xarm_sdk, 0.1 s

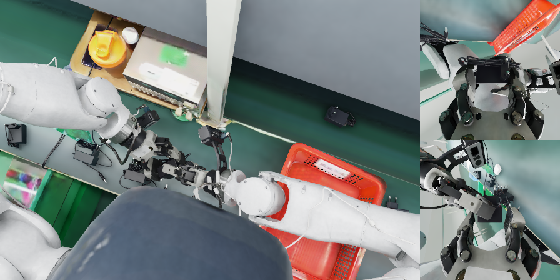R 232 98 196, 0 87 -50, 17 -49 -85, 67. L 236 108 193, -22 -74 -64, 63 -61 48, 65. Camera 192 -13 1002, 17 6 -98, 34 -94 0
right.set_servo_cartesian([231.7, 97.6, 195.6, -120.4, -8.5, 4.9])
right.set_gripper_position(474)
left.set_servo_cartesian([236.3, 107.8, 192.9, 143.0, 36.7, 21.6])
left.set_gripper_position(460)

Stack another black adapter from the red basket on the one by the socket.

right.set_servo_cartesian([232.3, 84.9, 202.2, -120.4, -8.6, 4.8])
right.set_gripper_position(477)
left.set_servo_cartesian([236.3, 108.0, 193.2, 143.0, 36.7, 21.7])
left.set_gripper_position(168)
